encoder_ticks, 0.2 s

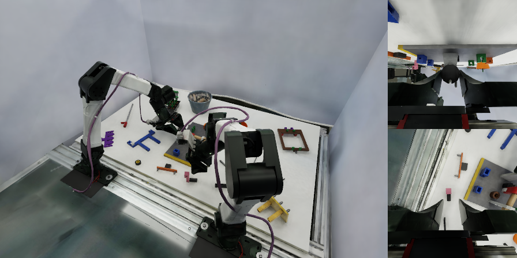R joints 33 77 48 -48 -43 -76, 157 -95 90, -23 66 -71, 92 38 5, 43. L joints -19 109 73 -43 30 -110, 335 76 67, -1 -52 -85, 100 -1 0, 46. Camera -290 -340 692, 68 37 -63, 47 -88 -1
2419,2923,2593,1501,1557,1185,43,1837,3292,2877,1556,2384,793,46

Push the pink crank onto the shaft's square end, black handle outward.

2424,2926,2589,1489,1546,1194,43,1837,3292,2877,1556,2384,793,1
